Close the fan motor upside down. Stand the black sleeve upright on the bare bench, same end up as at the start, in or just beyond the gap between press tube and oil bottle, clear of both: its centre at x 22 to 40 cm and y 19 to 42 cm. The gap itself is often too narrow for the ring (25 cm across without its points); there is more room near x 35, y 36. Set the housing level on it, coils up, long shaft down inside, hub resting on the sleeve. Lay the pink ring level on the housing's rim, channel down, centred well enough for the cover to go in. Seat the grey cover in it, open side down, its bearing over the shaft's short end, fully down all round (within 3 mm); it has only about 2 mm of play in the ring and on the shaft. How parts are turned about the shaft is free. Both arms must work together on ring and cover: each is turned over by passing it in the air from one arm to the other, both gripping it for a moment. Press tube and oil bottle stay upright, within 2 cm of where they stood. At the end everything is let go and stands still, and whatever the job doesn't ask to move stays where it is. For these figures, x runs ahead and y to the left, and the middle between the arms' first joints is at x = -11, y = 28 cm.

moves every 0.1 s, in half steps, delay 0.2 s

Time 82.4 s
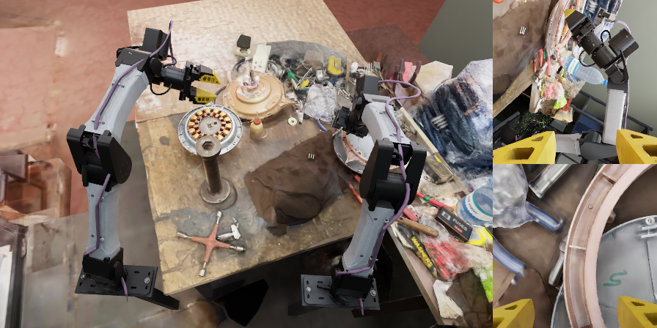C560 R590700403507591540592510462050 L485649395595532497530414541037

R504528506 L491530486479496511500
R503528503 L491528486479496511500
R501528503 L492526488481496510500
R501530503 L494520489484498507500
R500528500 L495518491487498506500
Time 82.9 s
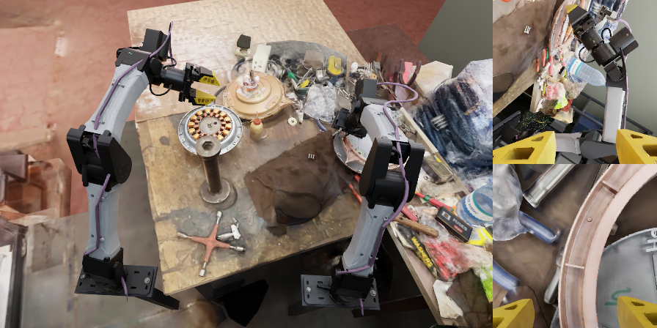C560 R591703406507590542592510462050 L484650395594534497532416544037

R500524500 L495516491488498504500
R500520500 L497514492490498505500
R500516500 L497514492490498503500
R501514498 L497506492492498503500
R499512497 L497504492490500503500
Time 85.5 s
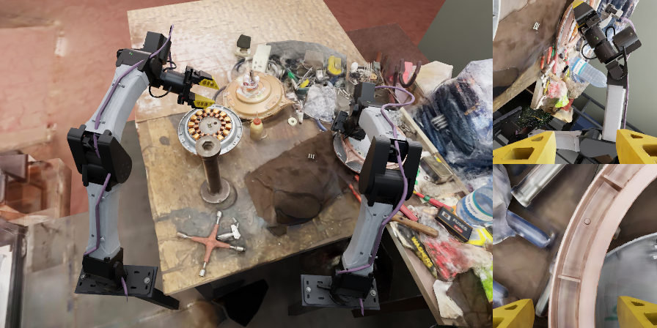C560 R592708406508590542592510462050 L483652393593536495534420550037

R498500499500500500460
R498500499500500500460
R498502499500500500469
R497502497499500502478
R497502497499500502478
R497502497499502502478
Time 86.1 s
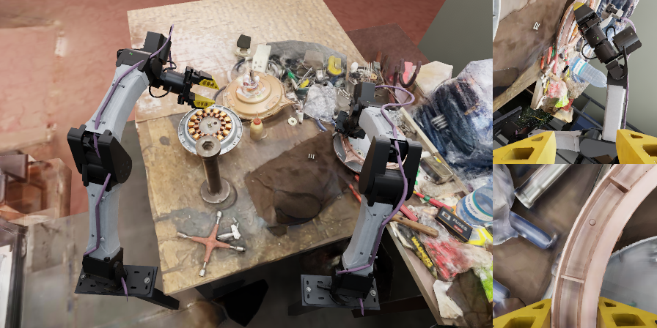C560 R592708407507590543592510463022 L483652393593536495534420550037

R497502497
R499502497
R499484497
R501466498
R503440499
R505418504
R502390507506502502490
R496376505507502505490
R484360498508500507490
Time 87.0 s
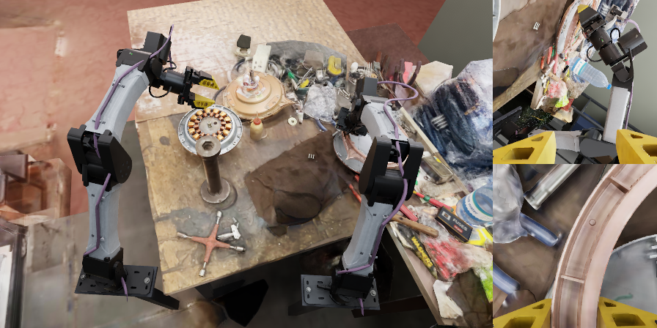C560 R591704407506591541592511463022 L483652393593536495534420550037

R474346490509500510490
R468342479508500512490
R462340466508500512490
R453348462513502516490
R442356462516502519490
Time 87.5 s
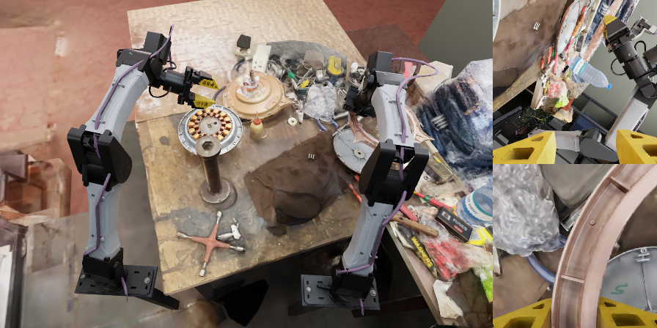C560 R590679409502589546592516464022 L483652393593536495534420550037

R424366475524502527490
R413364492535502531490
R404362503542500536490
R403360511547500538490
R403360511548498542490
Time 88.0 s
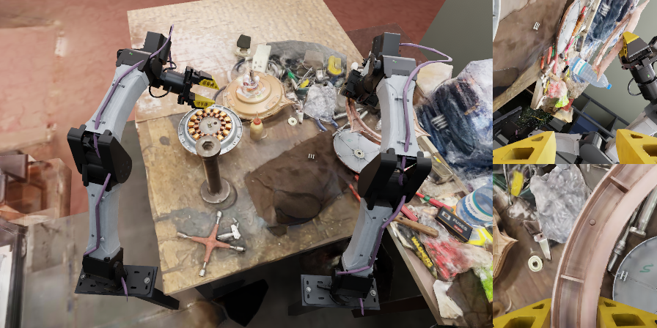C560 R580662407492584553588531465022 L483652393593536495534420550037

R402360509549498545490
R400354502549494545490
R425374499541494533490
R424366496542492536490
R422364491543492538490
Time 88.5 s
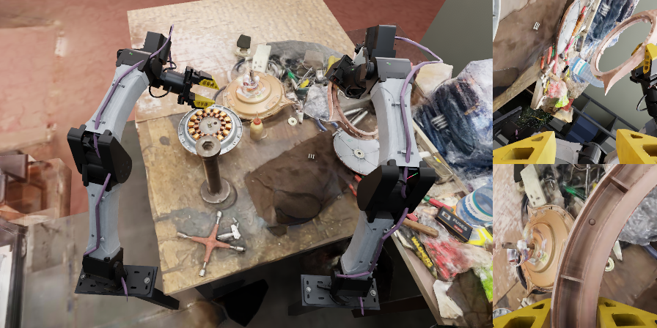C560 R564647408474569568578556473022 L483652393593536495534420550037

R409358481543488543490
R426374482539488532490
R425374490542490529490
R424382496543492528490
R433398495538494524490
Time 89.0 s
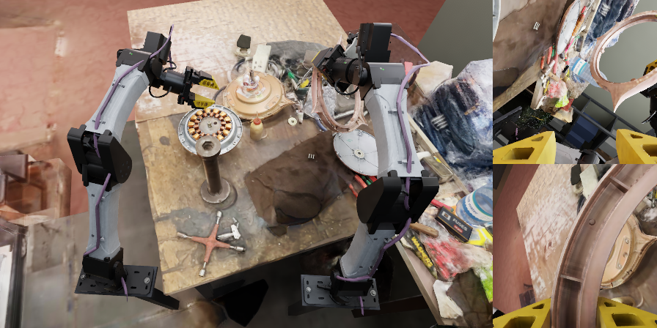C560 R551635408459552575566574485022 L483652393593536495534420550037

R423398498542494525490
R420394501548498525490
R434394498545500522490
R429386494548500525490
R431376490552502531490
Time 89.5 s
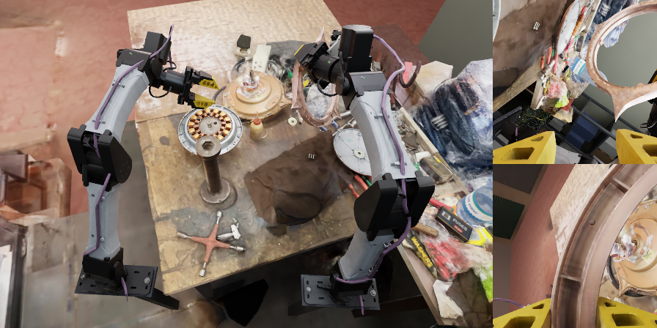C560 R537632410451538578557582495022 L483652393593536495534420550037

R445384487547504527490
R439378476548502532490
R437370469550502537490
R450374468547502533490
R446370457547500538490
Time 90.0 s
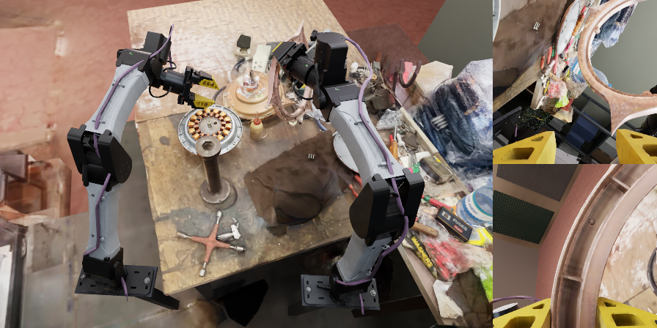C560 R523629411446522581546589507022 L483652393593536495534420550037

R453368451547500540490
R460374448545500539490
R466374444543498538490
R478376446542498536490
R486380447538500534490
